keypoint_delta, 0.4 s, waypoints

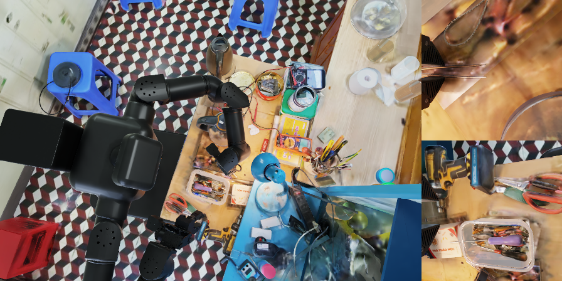R -60 1197 -106, 35 93 10, 28 -21 94, 30. L 76 1445 138, 11 99 -4, 79 -6 62, 15. Camera 1486, -1 98 19, 100 1 0

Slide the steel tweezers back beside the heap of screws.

R500500500499501496501499504 L501501494497500498505500503
